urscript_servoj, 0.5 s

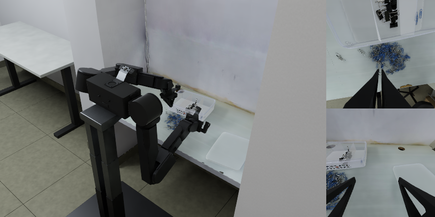R joints 1 5 -2 -113 -5 0 43, 443 -231 120, 93 0 -36, 0 -100 1, 99. L joints 69 -17 -85 90 92 65 -62, 478 31 106, 13 -14 -98, -9 -99 13, 7. Camera -818 -1002 1214, 63 53 -56, 65 -76 0
servoj([0.0257, 0.0918, -0.0330, -1.9788, -0.0882, -0.0043, 0.7510]) # right
rq_move(2) # right
servoj([1.2000, -0.3025, -1.4811, 1.5721, 1.6000, 1.1372, -1.0735]) # left
rq_move(238) # left

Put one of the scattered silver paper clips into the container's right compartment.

servoj([1.2100, -0.1538, -1.4054, 1.3235, 1.5990, 1.0017, -0.9914]) # left
rq_move(242) # left
